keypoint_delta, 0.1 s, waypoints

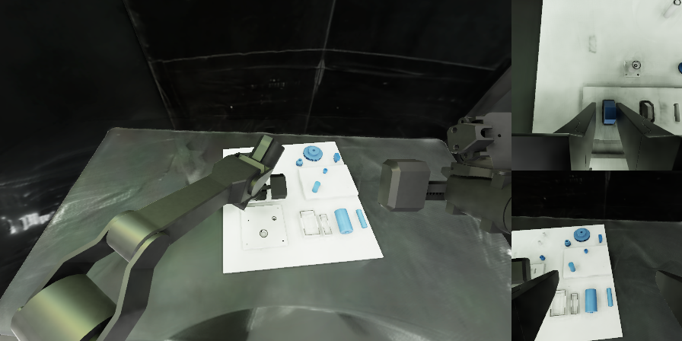R 249 271 194, 1 65 76, 100 0 -1, 86. L -24 518 309, -4 89 46, 100 0 9, 17. Camera 551, 0 81 59, 100 1 0

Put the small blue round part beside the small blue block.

R500500500496500500505500500 L503498500495500498504500498
